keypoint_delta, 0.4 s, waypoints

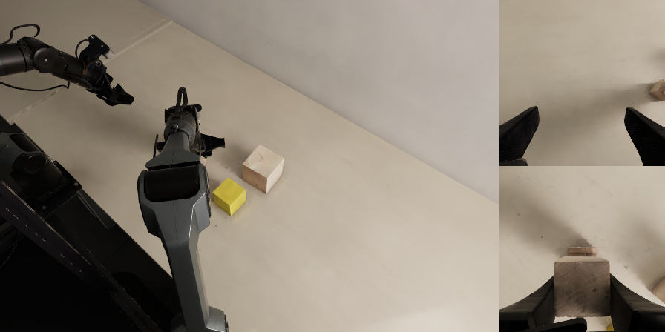R -142 760 565, -2 95 31, 100 -1 8, 49. L -342 652 695, 42 81 40, 69 -1 -73, 99. Camera 837, 0 82 57, 100 0 0

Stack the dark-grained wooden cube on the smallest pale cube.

R500495504542497509455498503 L501497499503499498496499505
